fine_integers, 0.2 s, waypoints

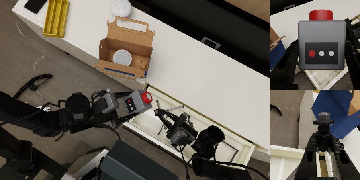R 367 -19 131, 16 98 -9, 90 -11 43, 22. L 332 82 257, 73 -61 -30, -61 -79 11, 64. Camera 277 43 869, 15 9 -98, 51 -86 0
36741,-1871,13051,-11692,-15554,-15728,2186,33223,8200,25692,21270,-6363,14918,6381

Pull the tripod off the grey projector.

37680,-2478,16051,-12517,-13363,-13997,847,37176,9372,27692,22071,-5475,14977,4990
